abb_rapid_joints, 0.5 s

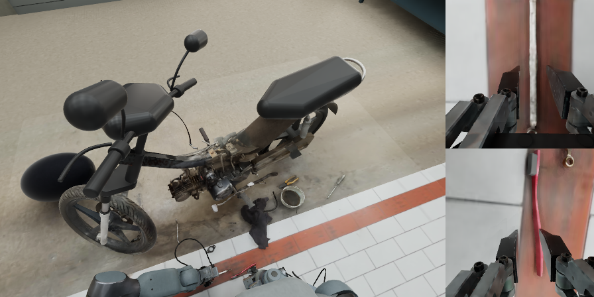R joints -87 58 -10 106 -62 -23 -43, 170 -88 98, 24 22 -95, 94 21 28, 23. L joints 7 -46 97 -99 -40 23 -2, 216 104 96, 2 -34 -94, -100 -6 0, 26. Camera 112 74 1493, 53 -14 -83, -26 -96 0
T_ROB_R: MoveAbsJ [-86.6,57.8,-9.5,106.3,-61.8,-23.5,-43.4], vmax, fine, tool0;
T_ROB_R: g_MoveTo 22.5;
T_ROB_L: MoveAbsJ [7.2,-45.9,97.2,-98.5,-40.3,22.5,-1.8], vmax, fine, tool0;
T_ROB_L: g_MoveTo 25.9;

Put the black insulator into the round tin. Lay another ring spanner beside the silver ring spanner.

T_ROB_R: MoveAbsJ [-75.7,65.4,-10.6,105.2,-66.2,-23.0,-60.9], vmax, fine, tool0;
T_ROB_R: g_MoveTo 33.0;
T_ROB_L: MoveAbsJ [11.6,-38.3,90.3,-96.9,-47.4,15.7,-8.0], vmax, fine, tool0;
T_ROB_L: g_MoveTo 26.4;
